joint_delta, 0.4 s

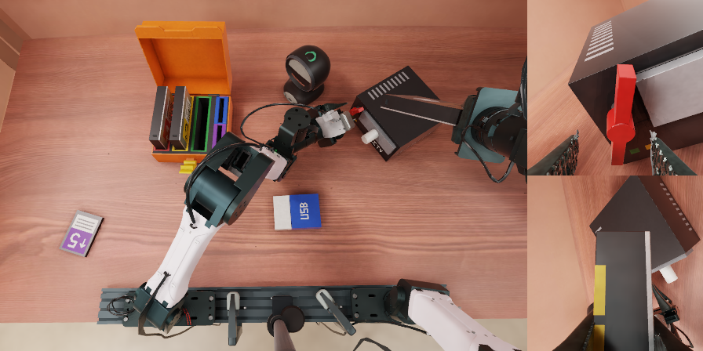R joints -8 71 82 -62 1 91, 312 -302 309, 62 -11 -78, -77 14 -63, 26. L joints -37 146 80 57 22 28, 457 -174 59, 50 -86 -14, -81 -41 -41, 46. Camera 58 28 787, 31 1 -95, -1 -100 -2

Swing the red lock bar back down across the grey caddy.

R500500500500500500474 L490499511497487508501
